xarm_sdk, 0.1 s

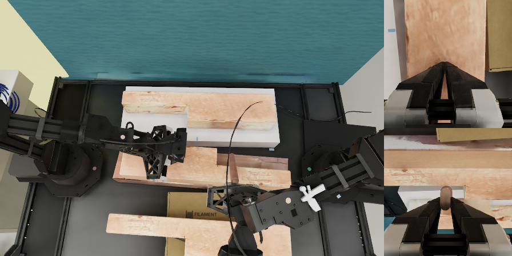R -101 -80 259, 31 -3 -95, 7 100 -1, 11. L 0 86 160, -3 -49 -87, -100 5 1, 0. Camera -182 29 915, 35 1 -94, 2 -100 0
right.set_servo_cartesian([-100.6, -80.0, 259.3, -179.2, 18.1, 176.2])
right.set_gripper_position(160)
left.set_servo_cartesian([-0.1, 86.4, 160.4, 179.6, -29.5, -92.8])
left.set_gripper_position(0)

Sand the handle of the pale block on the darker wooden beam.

right.set_servo_cartesian([-109.2, -128.8, 264.4, -180.0, 16.6, 176.9])
right.set_gripper_position(0)
left.set_servo_cartesian([0.0, 92.0, 150.6, 179.5, -27.5, -92.6])
